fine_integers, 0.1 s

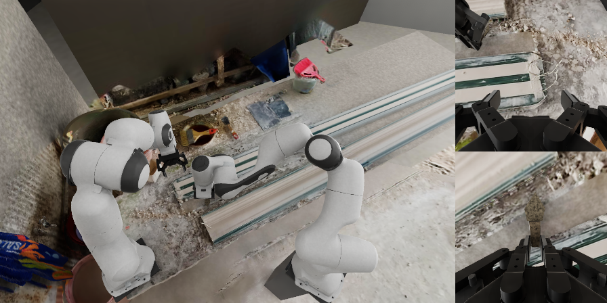R 326 88 48, 8 -1 -100, -3 100 -2, 14. L 397 249 108, -42 -14 -90, -33 94 0, 85. Camera -185 -21 1215, 54 1 -84, 2 -100 0
32622,8798,4829,-481,30641,-218,1396,39713,24939,10774,4498,-26523,983,8496

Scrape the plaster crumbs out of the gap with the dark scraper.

32135,7772,4774,462,30851,-73,45,39700,24919,10783,4508,-26519,997,8497
